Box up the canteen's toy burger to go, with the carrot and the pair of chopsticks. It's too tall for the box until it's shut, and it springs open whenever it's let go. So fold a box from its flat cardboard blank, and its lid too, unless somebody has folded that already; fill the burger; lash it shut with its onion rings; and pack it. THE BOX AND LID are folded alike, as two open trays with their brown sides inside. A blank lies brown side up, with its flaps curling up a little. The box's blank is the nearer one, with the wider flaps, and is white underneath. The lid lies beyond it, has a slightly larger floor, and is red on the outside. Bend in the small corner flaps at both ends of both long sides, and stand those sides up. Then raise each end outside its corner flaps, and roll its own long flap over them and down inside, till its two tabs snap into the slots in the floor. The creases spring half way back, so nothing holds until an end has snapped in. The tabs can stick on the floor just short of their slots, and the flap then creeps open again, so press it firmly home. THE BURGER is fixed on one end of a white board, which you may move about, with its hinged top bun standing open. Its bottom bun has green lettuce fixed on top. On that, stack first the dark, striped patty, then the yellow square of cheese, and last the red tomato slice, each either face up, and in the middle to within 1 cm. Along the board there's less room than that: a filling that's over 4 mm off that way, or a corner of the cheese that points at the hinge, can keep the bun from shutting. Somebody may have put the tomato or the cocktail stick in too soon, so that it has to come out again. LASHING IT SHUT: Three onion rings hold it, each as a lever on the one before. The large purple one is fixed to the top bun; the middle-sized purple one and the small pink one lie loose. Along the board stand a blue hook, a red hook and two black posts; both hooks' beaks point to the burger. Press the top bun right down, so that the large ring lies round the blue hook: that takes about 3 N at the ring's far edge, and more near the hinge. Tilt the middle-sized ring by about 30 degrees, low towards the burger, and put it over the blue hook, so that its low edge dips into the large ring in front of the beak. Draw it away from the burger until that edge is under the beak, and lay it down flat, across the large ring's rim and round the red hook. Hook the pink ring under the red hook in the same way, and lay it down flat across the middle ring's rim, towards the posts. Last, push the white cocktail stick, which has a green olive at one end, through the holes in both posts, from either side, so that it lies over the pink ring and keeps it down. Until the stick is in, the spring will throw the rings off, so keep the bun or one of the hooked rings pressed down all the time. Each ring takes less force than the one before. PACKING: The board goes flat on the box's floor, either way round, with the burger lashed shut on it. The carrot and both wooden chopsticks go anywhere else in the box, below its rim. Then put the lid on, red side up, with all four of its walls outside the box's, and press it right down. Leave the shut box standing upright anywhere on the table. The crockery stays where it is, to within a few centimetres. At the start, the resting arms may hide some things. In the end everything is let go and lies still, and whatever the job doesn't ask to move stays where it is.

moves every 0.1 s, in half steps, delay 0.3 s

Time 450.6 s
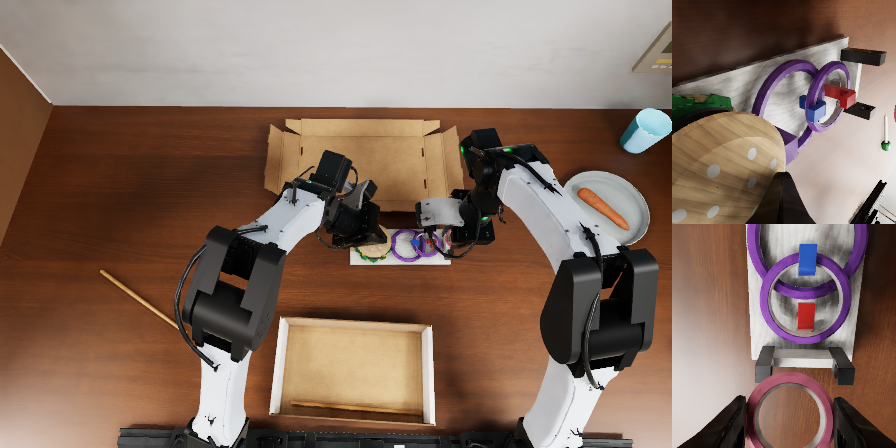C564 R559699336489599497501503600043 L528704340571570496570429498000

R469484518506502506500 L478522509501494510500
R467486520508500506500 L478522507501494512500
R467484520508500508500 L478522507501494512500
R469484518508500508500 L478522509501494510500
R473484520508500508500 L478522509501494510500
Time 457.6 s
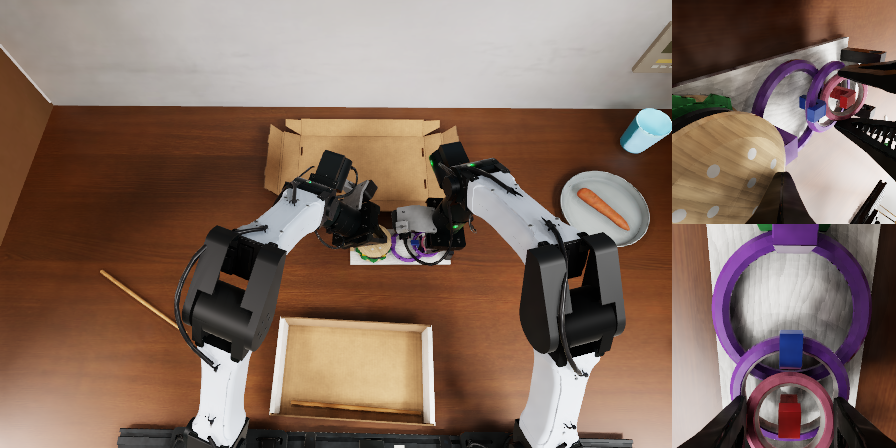C564 R550710338486599499500501600043 L528704340571570496570429498000

R530498498501502490500 L478522507501494512500
R530498496501502490500 L478522509501494510500
R530498496501502490500 L478522509501494510500
R530498496501502488500 L478522507501494512500
R528498498501502488500 L478522507501494512500
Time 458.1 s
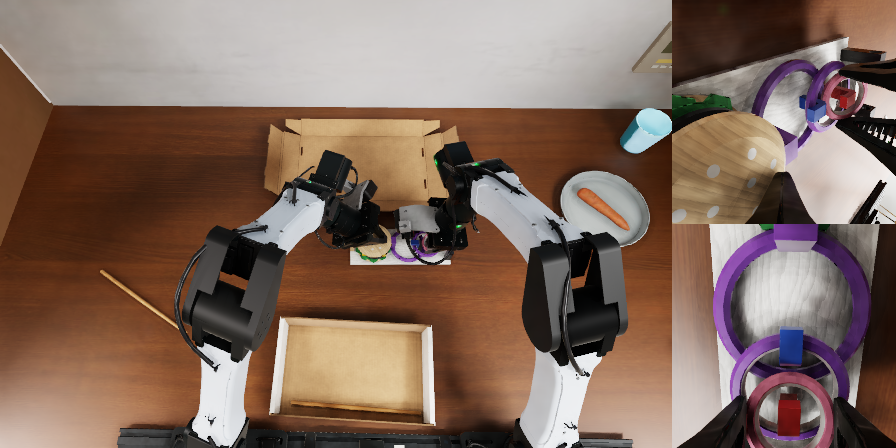C564 R550710338484599499500501600043 L528704340571570496570429498000

R522498501501502490500 L478522509501494510500
R514498501502500492500 L478522509501494510500
R514498501502500492500 L478522507501494512500
R514498501502500492500 L478522507501494512500
R512500501 L478522509501494512500
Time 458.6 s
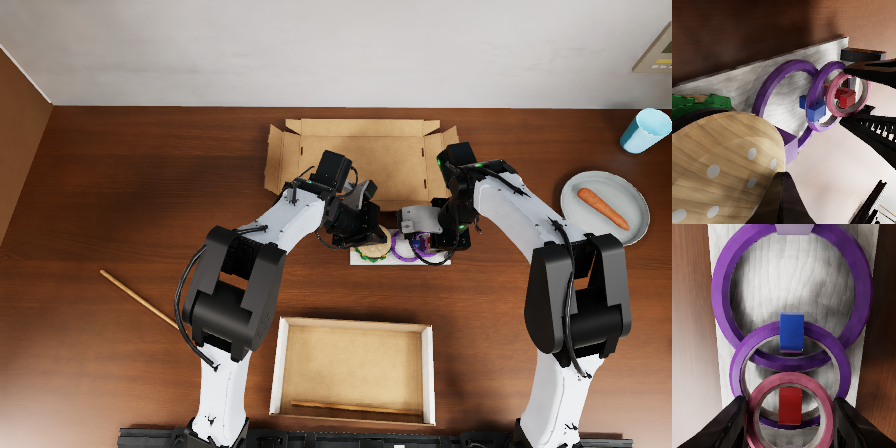C564 R552710338485599499500501600043 L528704340571570496570429498000

R508500500 L478522509501494512500
R506502500 L478522509501494510500
R504502500 L478522509501494510500
L478522509501494510500
L478522509501494512500
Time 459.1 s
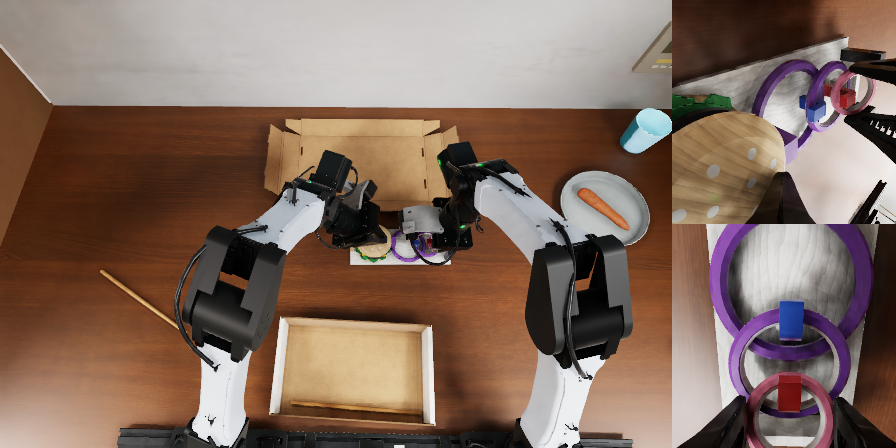C564 R553710339488599500500500600043 L528704340571570496570429498000

L478522507501494512500
L478522509501494510500
L478522509501494510500
L478522507501494512500
L478522509501494512500
L478522509501494510500
L478522509501494510500
R504502500 L478522507501494512500
R506500500 L478522507501494512500
R506500500498502500514 L478522509501494512500
R506500500500502500514 L478522509501494510500
R498498502500500504508 L478522509501494510500
R496498500 L476522509501494512500
R496498502 L476522509501494512500
R496498500 L477522511501494510500
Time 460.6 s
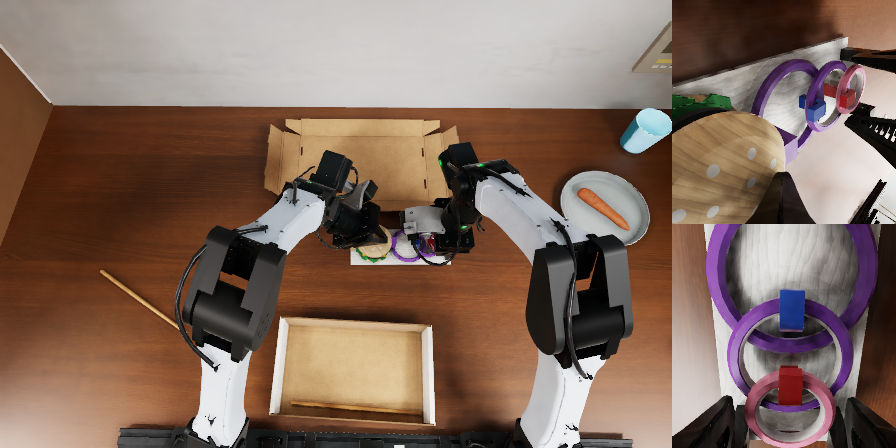C564 R554710338490599500501500600055 L528704339571570495570429498000

R496486502 L477522511501494510500
R496474500 L477522511501494510500
R496462502 L477522511501494510500
R494450506 L477522511501494512500
R503422512504502506500 L477522511501492512500
R511396517508504508500 L475522513501492512500
R523404511517514511500 L475522513503492512500
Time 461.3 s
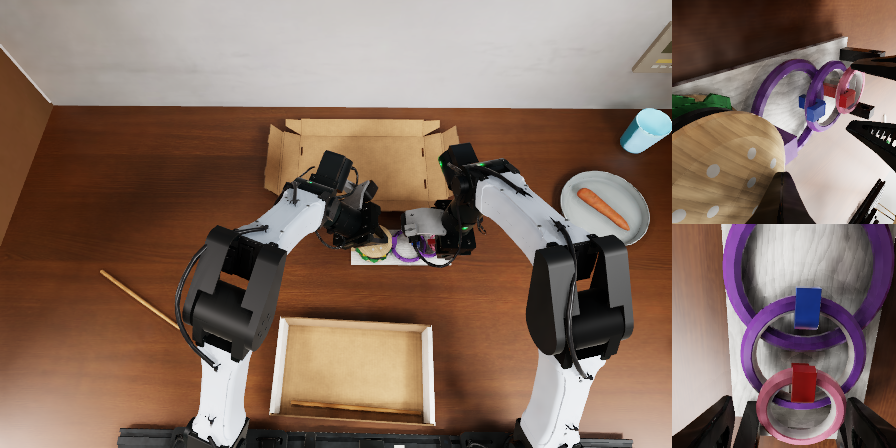C564 R555710336491600497499503600055 L529704339571570495570429498000

R506422508527520522500 L475522513503494512500
R499446478526526531500 L475522511501494512500
R502470458520530535500 L475522511501492512500
R488478465514526535500 L475522513503492512500
R486476467516526537500 L475522511501492512500
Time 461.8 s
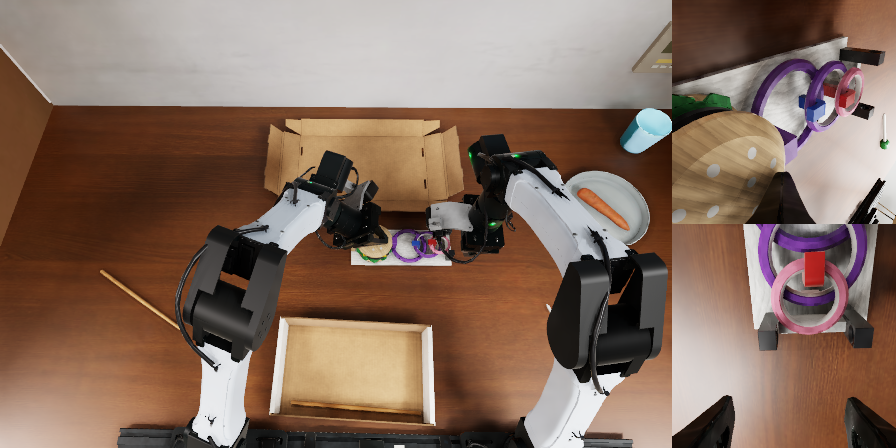C564 R567700333496600499509501600055 L529704339571570495570429498000

R488476467520528539500 L475522511501494512500
R478474471518522539500 L475522511501494512500
R485474475520526539500 L475522513503494512500
R489476475522528541500 L475522513503492512500
R483476477520522539500 L475522513501492512500
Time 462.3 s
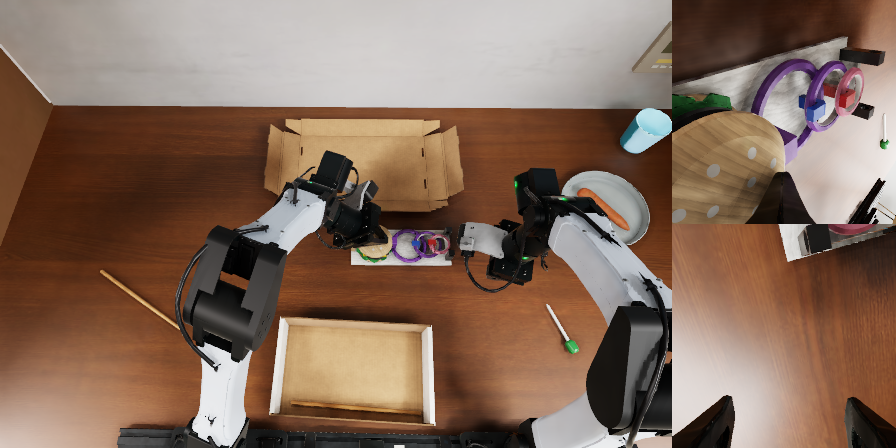C564 R579701322491599508530495595055 L529704339571570495570429498000

R487474481522522539495 L475522511501492512500
R491476478524524539495 L475522511501494512500
R485474483522520537500 L475522511501494512500
R489472487526522537500 L475522513503492512500
R497474486530524536500 L475522513503492512500
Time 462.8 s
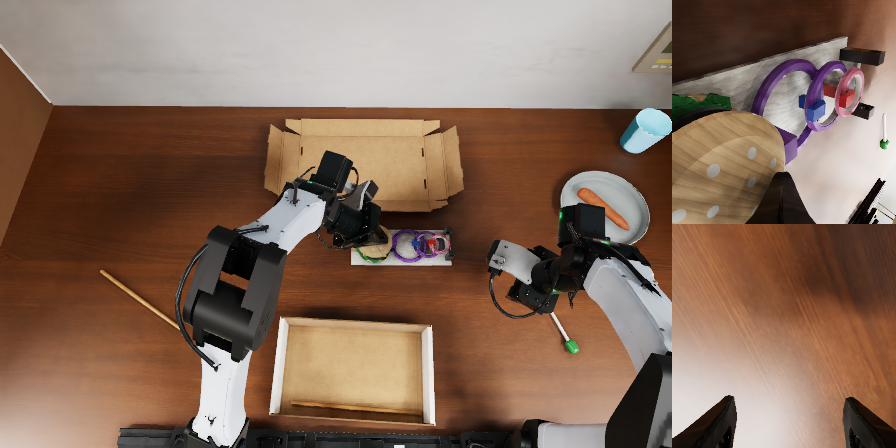C564 R587703311486597518551491586052 L529704339571570495570429498000

R491474490528518534500 L475522511501492512500
R494474494530518534500 L474522509501494512500
R502474492534520534500 L475522511501494512500
R498472498532514530500 L475522511501492512500
R500470500536512528500 L475522513501492512500
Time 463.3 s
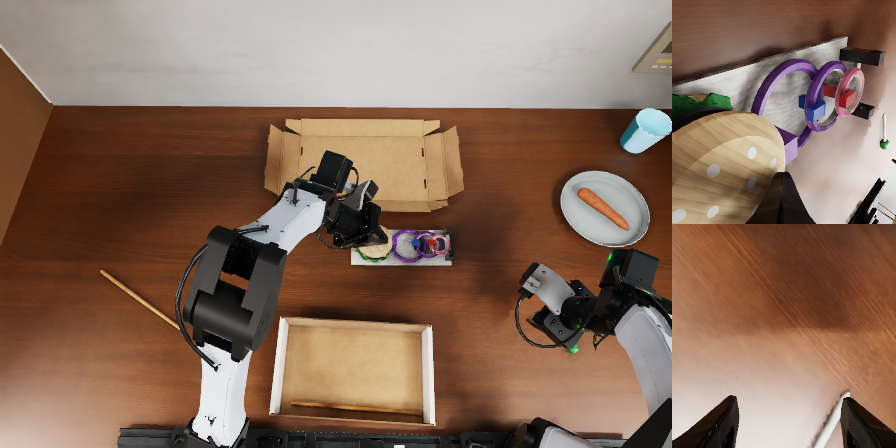C564 R596705300483595528572492569051 L529704339571570495570429498000

R510470497538516528500 L475522511501492512500
R506470504536512526500 L475522513503494512500
R508470506537510524495 L475522511503494512500
R508470506539510522500 L475522513501492512500
R510472505537510522500 L475522511501492512500
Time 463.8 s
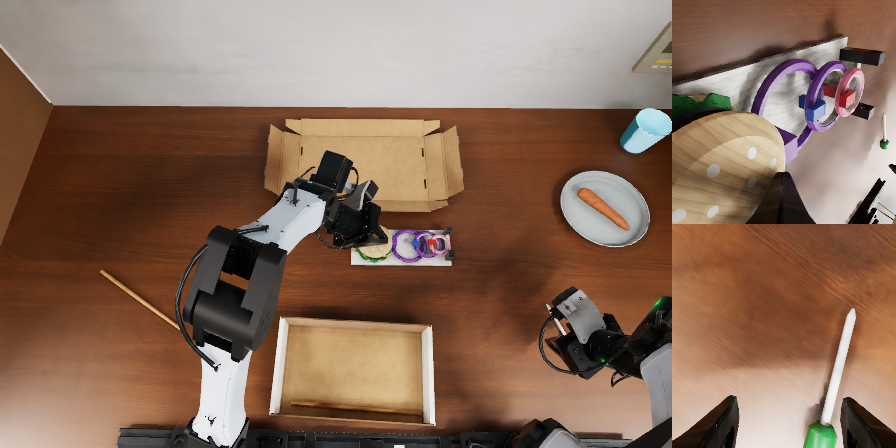C564 R604707290483591537586496551051 L529704339571570495570429498000

R495470522535500518500 L475522511501492512500
R496470528535500516500 L475522511501494512500
R497470526535500514500 L475522511501494512500
R499472524533502514500 L475522513503492512500
R498472528531500512500 L475522513503492512500
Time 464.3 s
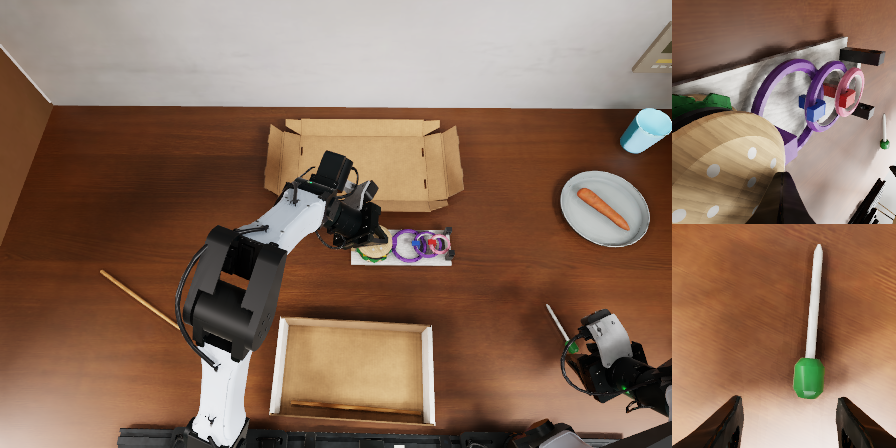C564 R611707283484587546593497538047 L529704339571570495570429498000

R498470532531500512500 L475522511501492512500
R498470532531500512500 L475522511501494512500
R502468534531500510500 L475522511501494512500
R504468536533500508500 L475522513503492512500
R506466538532500506500 L475522513503492512500
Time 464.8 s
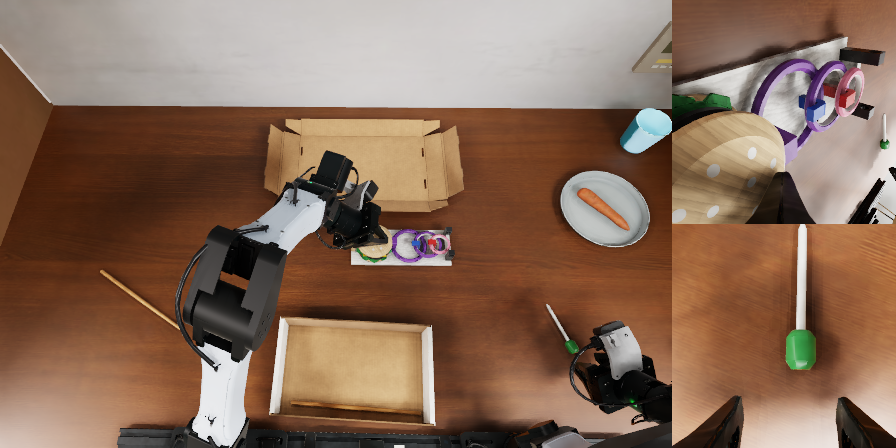C564 R613708279483586549595500532047 L529704339571570495570429498000

R504464540530498504500 L475522511501492512500
R501464544530496504500 L475522511501494512500
R499464546528494504500 L475522511501494512500
R499464546528494504500 L475522513503492512500
R501464546528496504500 L475522513503492512500
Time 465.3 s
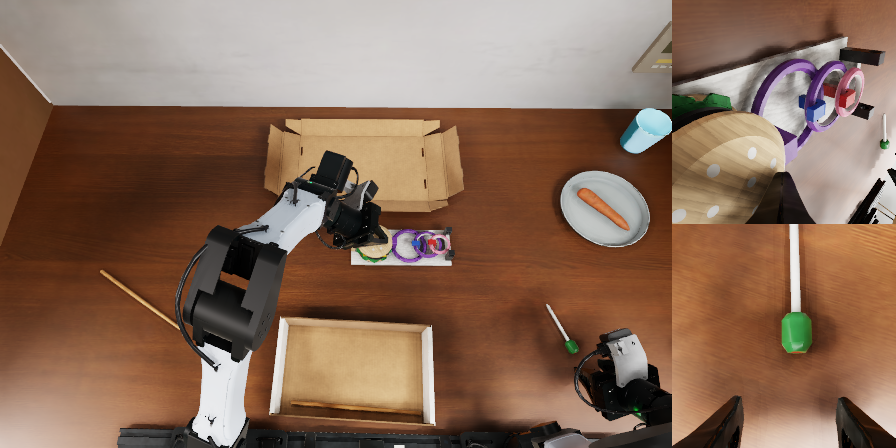C564 R614709277483585551596502528047 L529704339571570495570429498000

R501464546528496502500 L475522511501492512500
R505466544526496503500 L475522511501494512500
R506468538524498501500 L475522511501494512500
R504472532520498501500 L475522513501492512500
R499480524516498501500 L475522513503492512500
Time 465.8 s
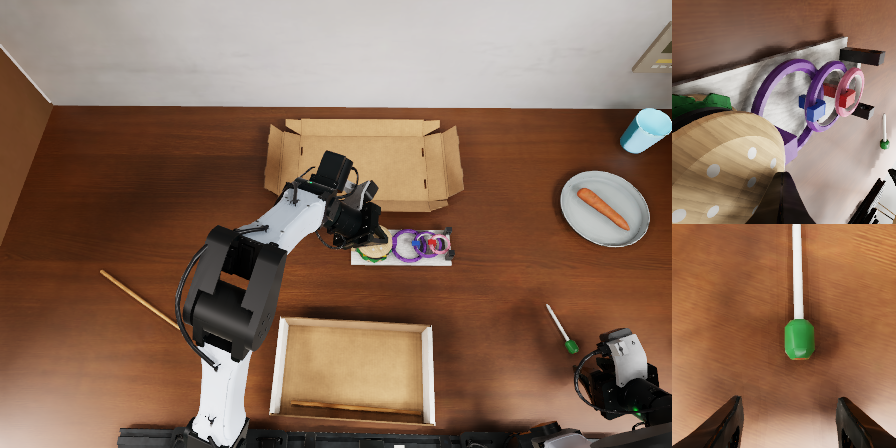C564 R614708278482583553596503528047 L529704339571570495570429498000

R499486518512498501500 L475520513503492512500
R501492510506498500500 L475522511501494512500
R500496504 L475522511501494512500
L475522513501492512500
L475522513503492512500
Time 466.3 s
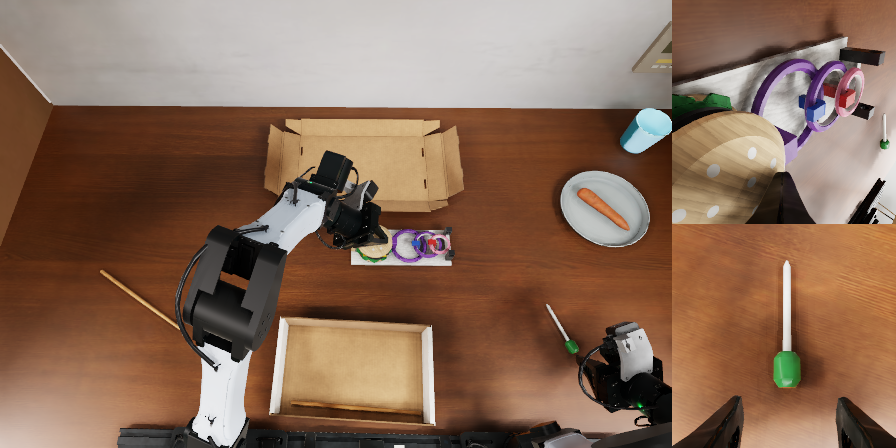C564 R614704282481578560596501529047 L529704339571570495570429498000

L475522513503492512500
R497518510 L475522511501494512500
R491530519 L475522511501494512500
R481540519498502506500 L475522511501492512500
R467548510495506514500 L475520513503492512500
R466546504493506516500 L475522513501492512500
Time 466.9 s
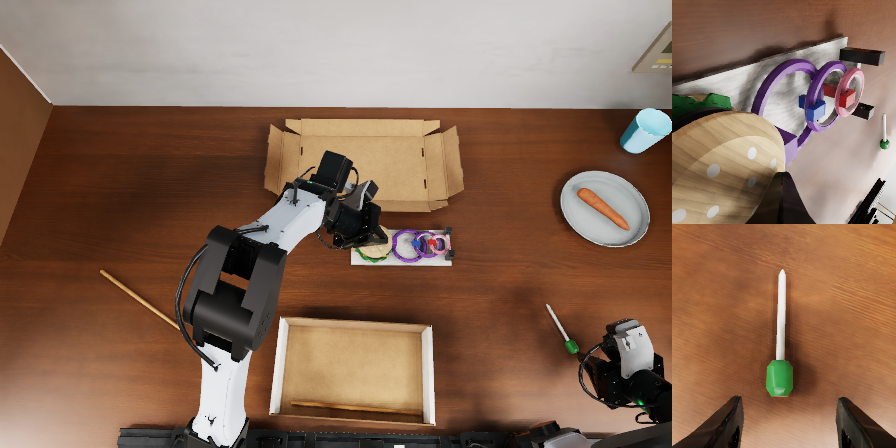C564 R616704285483577562595496532047 L529704339571570495570429498000

R468538502493506516500 L475522511501494512500
R472536496493506514494 L475522511501494512500
R473536490493506512494 L475522513503492512500
R475536487493506512491 L475522513503492512500
R475536485493506512493 L475522511501492512500
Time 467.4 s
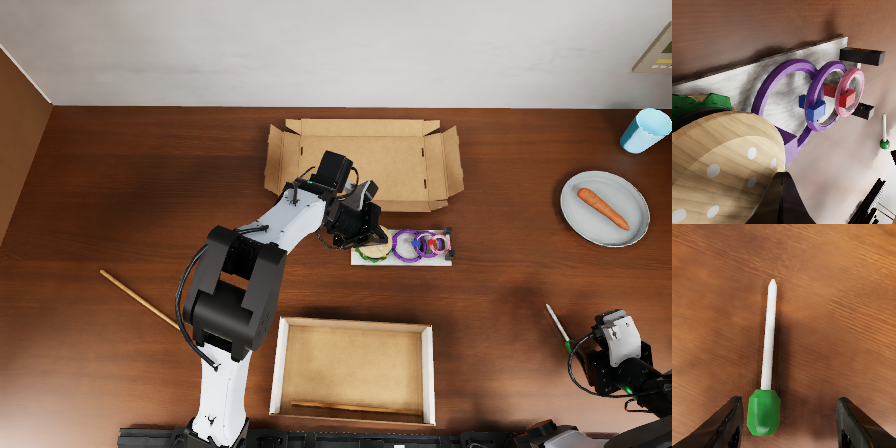C564 R615709289482576562594495533045 L529704339571570495570429498000

R477534487493506510500 L475522511501494512500
R477528485493504510500 L475522511501494512500
R477524485493504510500 L475522513503492512500
R477520485495504510500 L475522513503492512500
R477520485494504508500 L475522511501492512500
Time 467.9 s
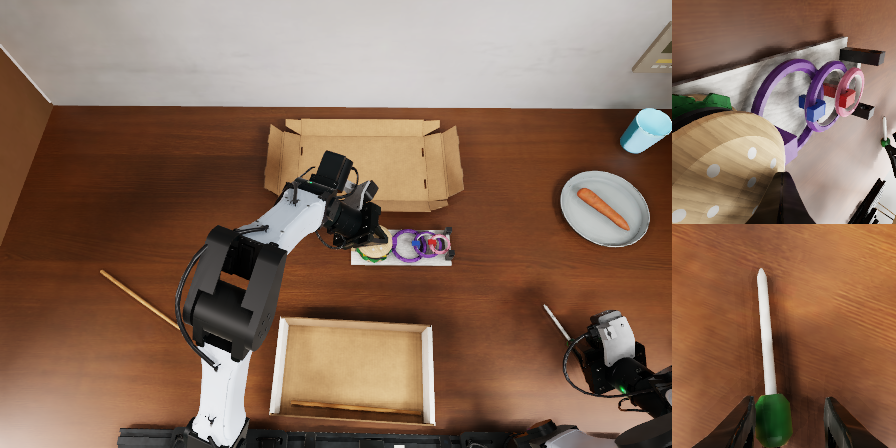C564 R615712290482576562595496532035 L529704339571570495570429498000

R479518485494504508500 L475522511501494512500
R479518487494504508500 L475522511501494512500
R485514489494504506500 L475522513503494512500
R492510492496504504500 L475522513501492512500
R498506494 L475522513501492512500
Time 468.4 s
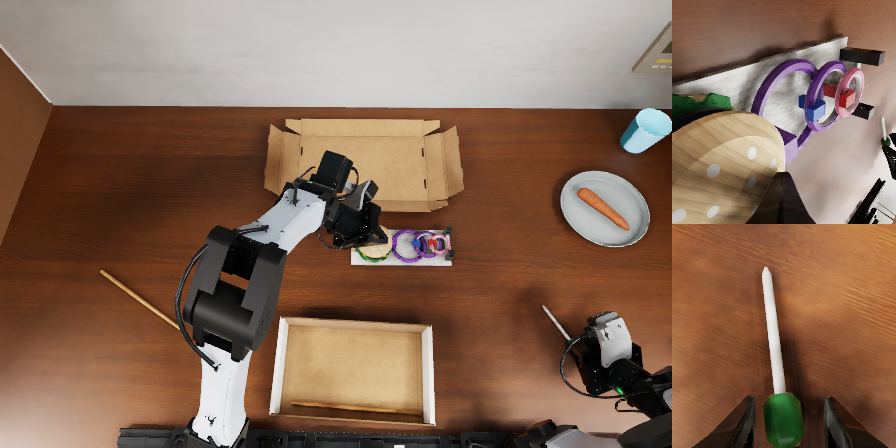C564 R613714289481577561595498532035 L529704339571570495570429498000

R500504496 L475522513503492512500
R502502498 L475522513503494512500
L475522511501494512500
L475522511501492512500
L475522513503492512500
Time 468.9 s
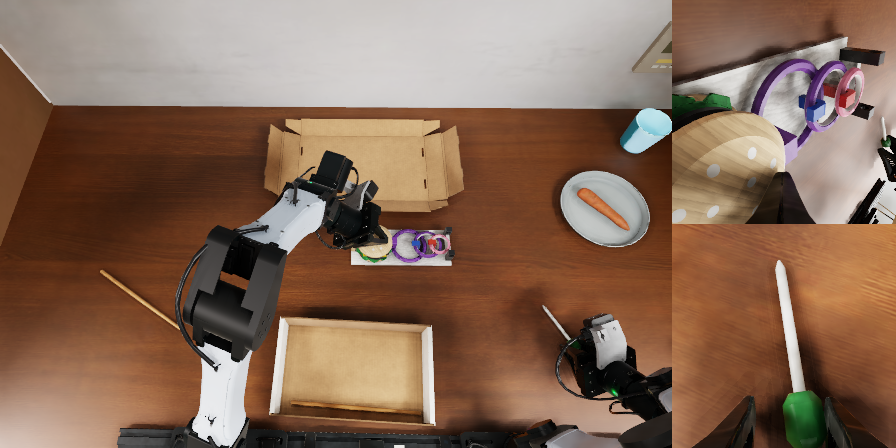C564 R612715288480577561595501531035 L529704339571570495570429498000

L475522511501492512500
R502500500500500500495 L475522511501494512500
R500500500500500500495 L475522511501494512500
R500500500500500500495 L475522513503494512500
R500500500500500500495 L475522513503492512500
R500500500500500500495 L475522513503492512500
